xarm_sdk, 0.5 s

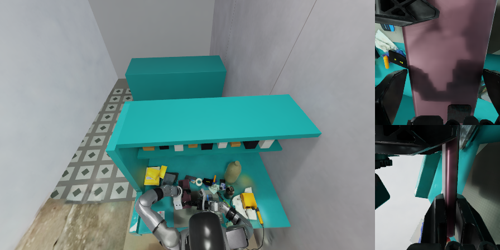R 216 50 95, 24 93 -28, 29 -34 -89, 9. L 270 71 113, 21 -36 -91, 10 93 -35, 81. Camera -60 63 1131, 67 -4 -74, -6 -100 -1
right.set_servo_cartesian([215.5, 49.7, 94.6, -107.2, -20.7, -8.0])
right.set_gripper_position(89)
left.set_servo_cartesian([270.2, 71.0, 112.8, -158.9, 13.6, 179.3])
left.set_gripper_position(841)

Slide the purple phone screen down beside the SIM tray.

right.set_servo_cartesian([215.5, 49.6, 94.7, -107.3, -20.7, -8.0])
right.set_gripper_position(0)
left.set_servo_cartesian([271.5, 70.0, 114.6, -160.2, 13.6, 179.8])
left.set_gripper_position(625)
